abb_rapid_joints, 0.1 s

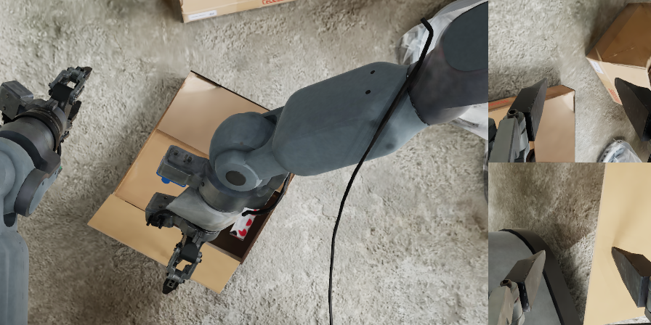R joints 10 79 -96 88 108 -31 -8, 197 141 182, -44 46 -78, 73 -33 -60, 62. L joints 66 -63 -27 -104 -113 23 -56, 498 232 243, 58 -26 -78, 63 -47 62, 61. Camera 136 38 1331, 19 -3 -98, -15 -99 0
T_ROB_R: MoveAbsJ [10.1,79.1,-95.9,87.7,108.1,-31.5,-8.4], vmax, fine, tool0;
T_ROB_R: g_MoveTo 61.7;
T_ROB_L: MoveAbsJ [66.2,-62.8,-26.9,-104.2,-112.7,23.2,-56.0], vmax, fine, tool0;
T_ROB_L: g_MoveTo 60.5;

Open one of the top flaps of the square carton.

T_ROB_R: MoveAbsJ [7.0,81.5,-96.6,86.3,108.4,-29.8,-6.0], vmax, fine, tool0;
T_ROB_R: g_MoveTo 60.4;
T_ROB_L: g_MoveTo 60.2;
